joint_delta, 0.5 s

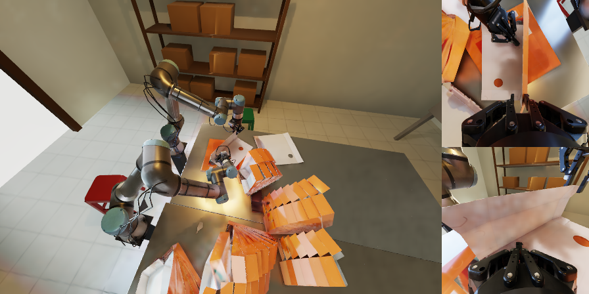R joints 118 -47 96 -140 -35 90, 408 304 35, -38 73 -57, 89 46 1, 0. L joints 93 -83 110 -117 -90 -59, 490 476 152, 0 1 -100, -89 46 1, 28. Camera 543 -343 1016, -13 59 -79, 98 21 0

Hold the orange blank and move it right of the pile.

R500500500500500500499 L491521493485499491499
